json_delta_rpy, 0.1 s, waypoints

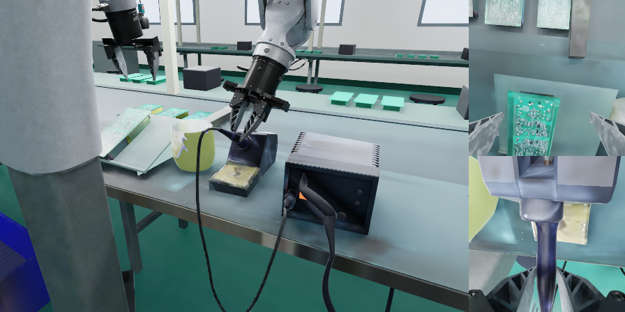R 218 -242 111, -48 20 -85, -9 -98 -18, 17. L 287 65 192, 21 2 -98, 10 -99 0, 80. Camera -305 -493 318, 82 41 -40, 44 -90 0

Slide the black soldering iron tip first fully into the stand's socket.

{"right": {"position": {"x": -1.2, "y": 0.8, "z": 0.1}, "rotation": {"roll": 0.1, "pitch": 0.4, "yaw": 0.0}, "grip": 0.00}, "left": {"position": {"x": 0.8, "y": 0.5, "z": -0.1}, "rotation": {"roll": -0.3, "pitch": 0.2, "yaw": 0.0}}}
